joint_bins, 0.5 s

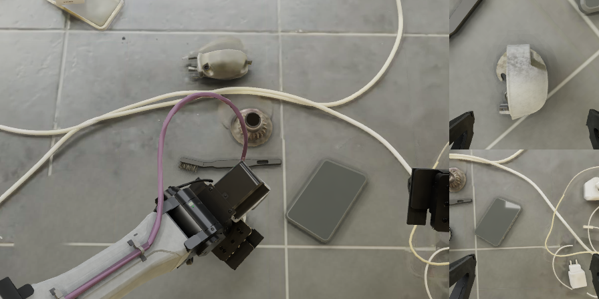R joints -13 74 91 -80 -6 -12, 269 -296 312, 46 -1 -89, 0 -100 1, 90. L joints -46 98 66 -44 -2 -6, 248 -6 90, 18 -15 -97, -65 -76 0, 89. Camera 99 -16 949, 31 1 -95, 5 -100 0

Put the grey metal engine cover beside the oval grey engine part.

128 128 128 128 128 128 255 129 147 119 156 128 128 255
